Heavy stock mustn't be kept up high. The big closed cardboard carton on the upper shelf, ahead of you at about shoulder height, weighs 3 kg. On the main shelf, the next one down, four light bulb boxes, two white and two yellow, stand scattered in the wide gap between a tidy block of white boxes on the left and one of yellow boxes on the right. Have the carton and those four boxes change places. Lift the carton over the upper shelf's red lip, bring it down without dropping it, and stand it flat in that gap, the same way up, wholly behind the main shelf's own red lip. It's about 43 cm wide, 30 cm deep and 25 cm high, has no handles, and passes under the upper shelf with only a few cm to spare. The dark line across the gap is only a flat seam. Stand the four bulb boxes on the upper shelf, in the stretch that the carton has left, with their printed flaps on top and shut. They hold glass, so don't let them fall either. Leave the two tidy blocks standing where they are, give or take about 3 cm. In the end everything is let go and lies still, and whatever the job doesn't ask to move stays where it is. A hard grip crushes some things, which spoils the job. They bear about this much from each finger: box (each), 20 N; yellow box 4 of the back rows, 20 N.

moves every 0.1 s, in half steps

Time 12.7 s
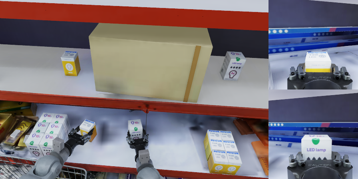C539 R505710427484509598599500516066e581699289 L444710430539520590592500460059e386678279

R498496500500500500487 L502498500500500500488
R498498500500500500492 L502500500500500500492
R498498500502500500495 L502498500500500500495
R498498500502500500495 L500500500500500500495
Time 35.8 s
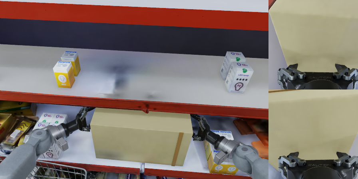C539 R565685420435505576501400508102e632645282 L462684430578505563500600492102e385660297

R545510483 L450508495
R530500462 L464498470
R512492431 L474490435
R509488411 L475484417
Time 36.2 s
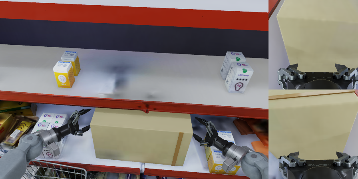C539 R573685411437506578501400508102e636640273 L453685423576507564499600491102e379657289

R522480395 L464474402
R526468384 L466464390
R533456410495506522500 L475452413495496484500
R534450436490514543500 L489446439488490469500
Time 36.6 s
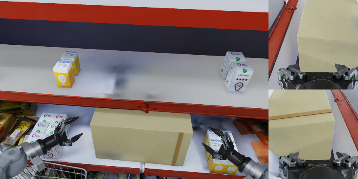C539 R580677392440501580512401510102e640629256 L445678405574502567507599488102e369648272

R535446454491516549500 L498442456486488463500
R540438464491516547500 L494436466486486461500
R533428474491516547500 L497424474484484457500
R527420478491518547500 L499418476482484457500
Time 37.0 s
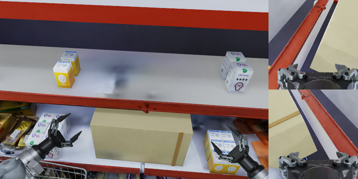C539 R590664385454488588547413513102e640621246 L442664400564489576539590480102e365642263

R515412483491516547500 L503408480484486459494
R507404488491516547500e492450464 L503404484486486459494
R502394494493516548495e490450468 L503402490486486457494
R494400494491514547495 L504400492484486457500
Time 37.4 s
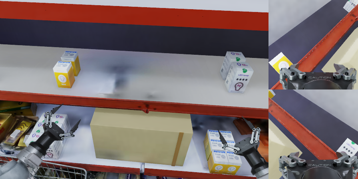C539 R594644384473482594577437510099e638613238 L440646399548482586568569476095e364636257

R494402494491514547495 L504402494484484457500
R494396496493516546500 L504402492486484457500
R492396496493516546500 L506406492486486459500
R492392496495514546500 L504404494486486459500
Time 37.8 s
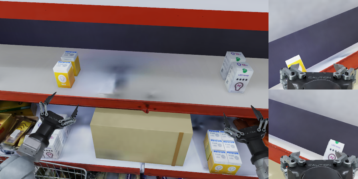C539 R595628384490483598593464503096e637608232 L439630399532481593587544479094e363634256

R496400502494514544500 L504406496486486457495e503522518
R502410508494516544500 L506410498486486457495e508536536
R509426526492512535500 L498424504488486461495
R516436539489508527500e512532541 L495434512490488463500
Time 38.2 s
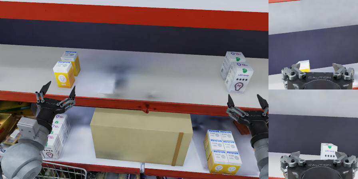C539 R597611387507492599600497493096e638615235 L437612400513486598599509488089e365640264

R546454572483506515495e516542565 L482452537479492477500
R560474597476502505495 L467456556471494490500
R568488598478502503495 L448468571474494495500
R563490589482502505500 L448490577474498499500
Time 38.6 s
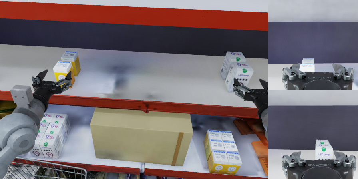C539 R607609405508509599600499492091e640625251 L431606412509505599600500491088e369642278

R550496569486504505500 L454504567478498501495
R539492552492502504500 L463504552486498499495
R520494527 L481506527492500498500e501482512
R511494509 L492500508e496482498
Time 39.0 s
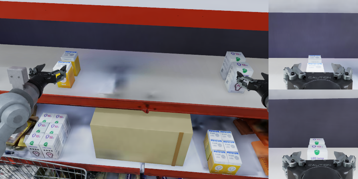C539 R613609414508515598600500491091e639631261 L426607421509515599600500491084e371641284

R500494500 L496500500
R500494500
R500494500
hold
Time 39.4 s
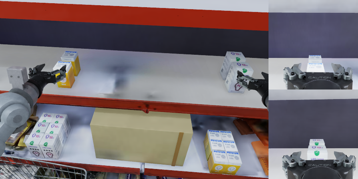C539 R613608414508515598600500491091e639632262 L426607421509515599600500491084e371640284

hold
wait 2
R503522524502500500500 L501524518502500500500
R507542548504500500500 L504550538506500500500
R508570564504500500494 L509576556504500500494
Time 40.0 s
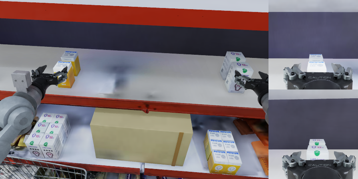C539 R614611418508512599600500492091e639633264 L425611424508512599600500492084e371642284

R510570570506502500494 L510578564504500500494
R510562564502502500487 L507562558504500500487e515514523
R507548552502500500487 L505550550504500500487e513510521
R508524528502500500487 L502522528502500500487
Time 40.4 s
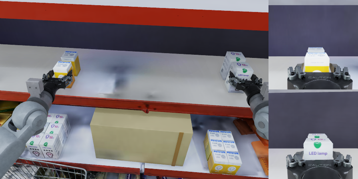C539 R615622431509508599600500491076e636640273 L427624436508508599600500491068e374645289

R504516508498500500487 L501510510500500498487
R500504500500500500487 L502500502500500500487
R500502500500500500487 L504500500500500500487
R500502500500500500489 L504500500500500500492
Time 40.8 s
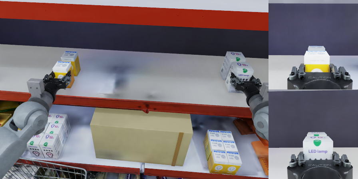C539 R615623432509508599600500491061e636640274 L427625437508508599600500492054e375646289

R500502500500500500494
R500502500500500500494
R500502500500500500494
R500502500500500500504 L502498500500500500506
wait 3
R494486500 L506484502
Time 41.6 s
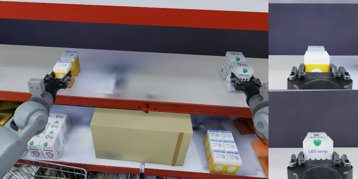C539 R615623432509508599600500491061e635640274 L427624437508508599600500492054e375646290

R488470503 L512468503500502500500
R460470508500496500500 L535470508502506500500
R439474513502492500500 L551484513502506500500
R411482519502490500500 L581498519500508500500
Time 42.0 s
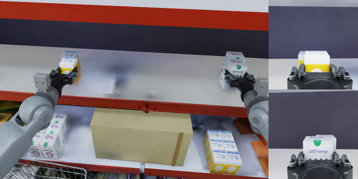C539 R608620434506509599600500494061e634641278 L434620438512507599599500488054e378646294

R397486522502488500500 L595498523500510500500
R379488525502486500500 L610498526500512500500
R379488527502488500500 L610498530498512500500
R373490527502486500500 L616500532498512500500
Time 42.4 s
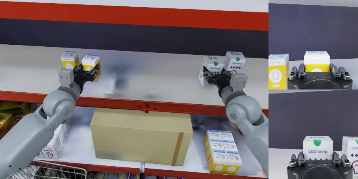C539 R582619440496509600600500504061e627645291 L460619444521508597598500479054e389647308

R377494529502486500500 L612502532500512500500
R385494528502488502500 L608508530500512500500
R389496528500488502500 L602506530500512500500
R407496523500490500500 L588506527500510500500
